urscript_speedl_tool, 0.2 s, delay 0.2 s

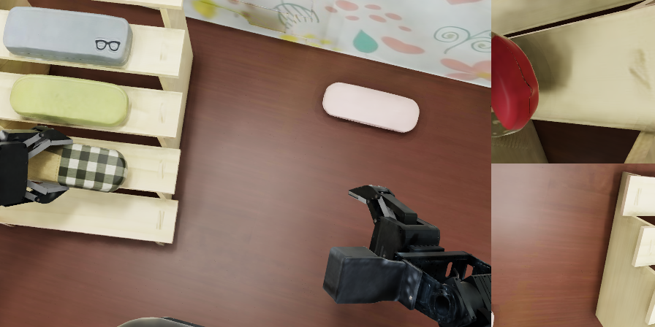R 135 722 99, -42 79 46, 17 -42 89, 79. L -263 780 195, 55 78 28, 14 -42 90, 61. Camera 932, 0 97 24, 100 0 0

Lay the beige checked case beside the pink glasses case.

speedl(in_tool([0.000, 0.000, 0.000, 0.00, 0.00, 0.00]), a=5) # right
rq_move(64) # right
speedl(in_tool([-0.001, -0.001, -0.003, 0.00, 0.00, 0.00]), a=5) # left
rq_move(208) # left
